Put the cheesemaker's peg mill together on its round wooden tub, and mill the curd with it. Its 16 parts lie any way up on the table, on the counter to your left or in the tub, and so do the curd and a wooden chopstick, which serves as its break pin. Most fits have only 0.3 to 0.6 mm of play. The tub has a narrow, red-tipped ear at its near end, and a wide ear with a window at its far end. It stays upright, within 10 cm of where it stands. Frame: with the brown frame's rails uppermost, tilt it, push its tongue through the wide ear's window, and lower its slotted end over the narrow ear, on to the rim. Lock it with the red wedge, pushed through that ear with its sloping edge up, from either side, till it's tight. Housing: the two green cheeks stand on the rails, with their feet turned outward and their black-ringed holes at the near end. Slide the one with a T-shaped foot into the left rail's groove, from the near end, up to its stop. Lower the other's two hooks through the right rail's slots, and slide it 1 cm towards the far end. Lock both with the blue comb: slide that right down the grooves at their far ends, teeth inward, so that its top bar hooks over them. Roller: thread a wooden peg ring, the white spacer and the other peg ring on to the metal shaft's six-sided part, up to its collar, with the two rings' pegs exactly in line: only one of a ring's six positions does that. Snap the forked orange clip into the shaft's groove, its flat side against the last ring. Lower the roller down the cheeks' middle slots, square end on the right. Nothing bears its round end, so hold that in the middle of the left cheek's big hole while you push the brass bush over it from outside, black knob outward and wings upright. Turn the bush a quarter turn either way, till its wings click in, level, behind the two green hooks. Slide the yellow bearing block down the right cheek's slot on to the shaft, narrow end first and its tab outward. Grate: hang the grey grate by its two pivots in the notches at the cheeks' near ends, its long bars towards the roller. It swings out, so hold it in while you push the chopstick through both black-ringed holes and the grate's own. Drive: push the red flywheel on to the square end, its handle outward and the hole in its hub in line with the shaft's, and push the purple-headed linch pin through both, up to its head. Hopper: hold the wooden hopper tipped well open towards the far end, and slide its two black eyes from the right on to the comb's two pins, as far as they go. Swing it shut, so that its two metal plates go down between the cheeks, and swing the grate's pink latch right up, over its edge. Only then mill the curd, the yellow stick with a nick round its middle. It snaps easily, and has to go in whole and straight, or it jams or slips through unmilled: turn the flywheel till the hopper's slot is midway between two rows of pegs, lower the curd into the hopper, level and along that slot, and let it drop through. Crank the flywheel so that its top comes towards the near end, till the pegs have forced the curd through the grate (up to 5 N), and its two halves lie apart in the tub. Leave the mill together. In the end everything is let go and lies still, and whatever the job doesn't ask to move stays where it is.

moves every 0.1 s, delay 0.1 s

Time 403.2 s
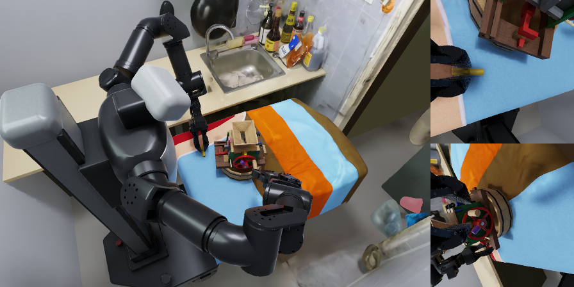C555 R542743384475568569404471493039e520643284 L481784434514586452404500473015e441652495

L499468504
L506461500501503500500
L510458496502505501500
L515455493502506500500e489473493
L517454492502507500500e489476493
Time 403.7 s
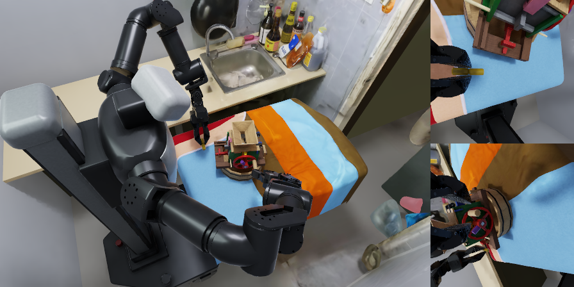C555 R542743384475568569404471493039e520643284 L482767434509587452403498477015e435639492

L522448489501508499500
L524443489502510498500
L526443490503510497500
L528444491503509497500
L529446491503508497500e498483488
